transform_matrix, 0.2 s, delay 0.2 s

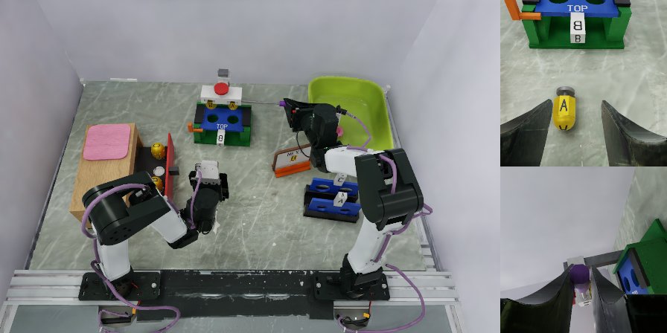R 500 -149 179, 96 20 -21, -22 1 -98, 16. L 310 71 73, 98 -10 -14, -10 -99 6, 53. Camera -178 0 946, 51 -3 -86, -1 -100 4
right matrix: 0.190 -0.220 0.957 0.500 -0.980 0.011 0.197 -0.149 -0.054 -0.975 -0.214 0.179; gripper: 0.016
left matrix: 0.149 -0.097 0.984 0.310 0.041 -0.994 -0.104 0.071 0.988 0.056 -0.144 0.073; gripper: 0.053

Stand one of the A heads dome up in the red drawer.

right matrix: 0.190 -0.221 0.957 0.500 -0.980 0.010 0.197 -0.149 -0.053 -0.975 -0.214 0.179; gripper: 0.009
left matrix: 0.181 -0.066 0.981 0.298 -0.025 -0.998 -0.063 0.090 0.983 -0.013 -0.183 0.053
